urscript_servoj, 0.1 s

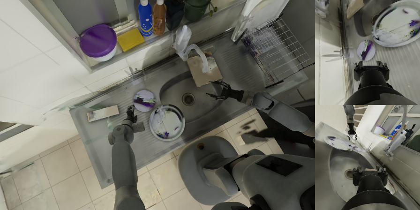R joints -73 52 7 104 -6 5 -17, 489 -83 69, 71 66 -23, 66 -51 55, 71. L joints 134 30 -55 -83 -23 -12 19, 571 370 46, 44 -32 -84, -83 21 -52, 68. Camera 362 340 1076, 17 -10 -98, -46 -89 1
servoj([-1.2759, 0.9040, 0.1264, 1.8219, -0.1114, 0.0914, -0.3041]) # right
rq_move(78) # right
servoj([2.3442, 0.5173, -0.9608, -1.4570, -0.3951, -0.2172, 0.3292]) # left
rq_move(85) # left

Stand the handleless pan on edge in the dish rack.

servoj([-1.2271, 0.8859, 0.0765, 1.8088, -0.2112, 0.1814, -0.3261]) # right
rq_move(80) # right
servoj([2.4009, 0.5403, -0.9768, -1.4100, -0.3176, -0.2290, 0.1942]) # left
rq_move(107) # left
